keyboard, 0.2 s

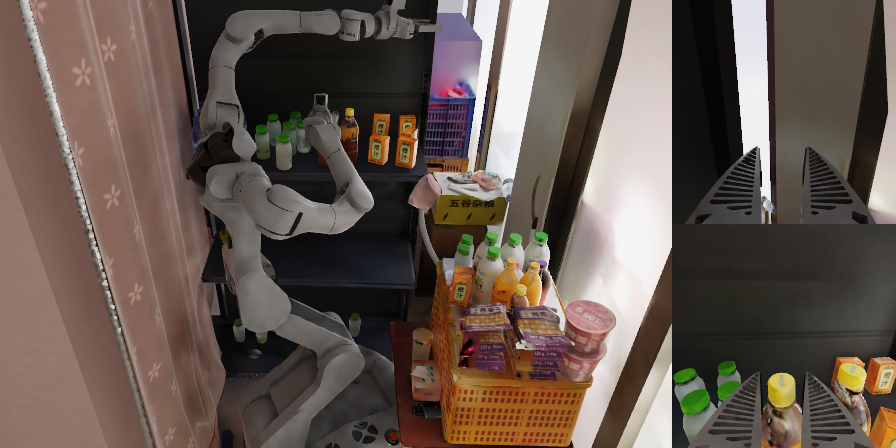R -35 882 1998, 10 26 96, 100 0 -10, 54. L 326 575 2033, 84 16 52, 53 0 -85, 58. Camera 1661, 0 56 83, 100 0 0

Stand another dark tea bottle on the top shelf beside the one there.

R> s2 z2
